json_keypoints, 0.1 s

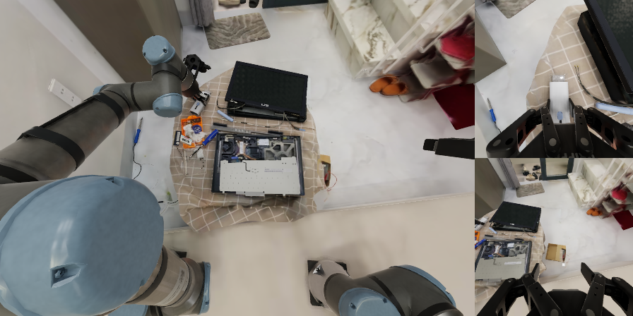R 374 -370 325, 48 -1 -88, 0 -100 1, 88. L 689 228 21, 24 -10 -97, -39 -92 0, 42. Camera 228 23 628, 32 4 -95, 5 -100 -3
{"right": {"points": [315.9, -368.5, 430.6, 373.9, -315.8, 325.0, 373.6, -423.4, 326.0]}, "left": {"points": [660.8, 240.4, 136.7, 677.2, 199.4, 20.9, 701.7, 256.7, 20.9]}}

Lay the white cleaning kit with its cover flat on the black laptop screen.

{"left": {"points": [660.7, 240.4, 140.0, 684.3, 218.2, 23.9, 693.1, 238.9, 23.9]}}
